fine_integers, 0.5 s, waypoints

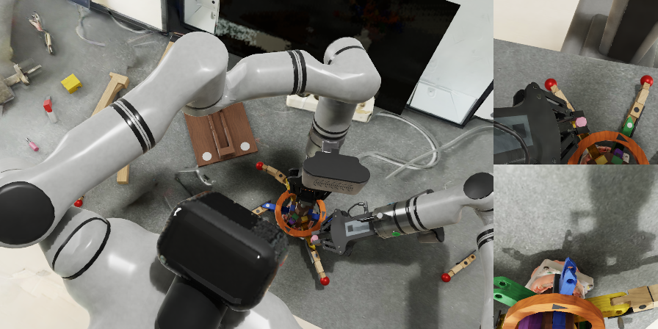R 254 -82 116, -38 58 -72, -84 -54 1, 11. L 299 -23 170, -25 -7 -97, -30 95 1, 24. Camera 2 -65 1013, 32 19 -93, 51 -86 0
25360,-8193,11639,-23027,12651,9319,1097,29887,-2336,17012,4412,-28446,480,2405

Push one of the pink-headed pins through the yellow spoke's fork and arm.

25240,-8309,10731,-22953,12490,9358,400,29889,-2335,17013,4414,-28446,481,0
